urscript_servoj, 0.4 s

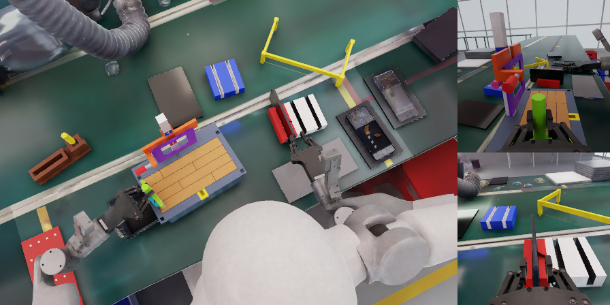R joints -47 71 -30 -132 25 -32 -65, 300 -273 100, 99 -7 -16, -8 -100 -1, 25. L joints 16 54 3 -103 -53 -11 -64, 326 161 164, 28 -96 2, -96 -28 0, 17. Camera 90 43 1037, 26 -12 -96, -42 -91 0
servoj([-0.8182, 1.2389, -0.5195, -2.3103, 0.4306, -0.5533, -1.1353]) # right
rq_move(164) # right
servoj([0.2871, 0.9458, 0.0494, -1.7905, -0.9177, -0.1995, -1.1234]) # left
rq_move(194) # left

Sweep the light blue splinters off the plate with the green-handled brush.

rq_move(162) # right
servoj([0.3106, 0.9994, 0.0330, -1.7356, -0.9842, -0.2498, -1.1718]) # left
rq_move(255) # left
